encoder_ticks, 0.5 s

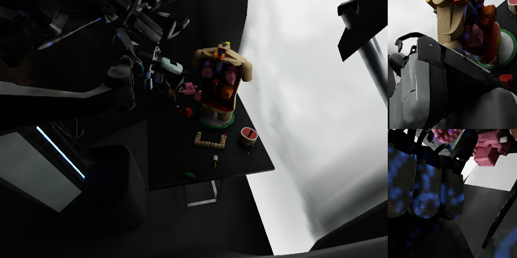R joints -11 -125 80 -75 -92 29, 405 137 88, 9 50 -86, -98 21 1, 42, tips 51 113 75, 54 47 80, 28 80 14, 41 79 -2, 54 79 -14. L joints -32 -69 39 26 92 161, 459 106 409, 77 64 -2, 34 -44 -83, 52, tips 37 -114 76, 38 -35 79, 23 -73 15, 37 -72 0, 52 -72 -12. Camera 352 -564 630, 14 64 -76, 97 -23 -2
1927,621,2961,1194,1004,2373,42,51,113,75,54,47,80,28,80,14,41,79,-2,54,79,-14,1682,1267,2491,2339,3099,3876,52,37,-114,76,38,-35,79,23,-73,15,37,-72,0,52,-72,-12

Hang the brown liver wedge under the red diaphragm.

1908,593,3001,1173,1021,2377,47,51,112,75,54,47,80,28,80,14,41,79,-2,54,79,-14,1682,1267,2491,2339,3099,3876,57,38,-113,76,38,-36,79,23,-73,15,37,-72,0,53,-72,-12
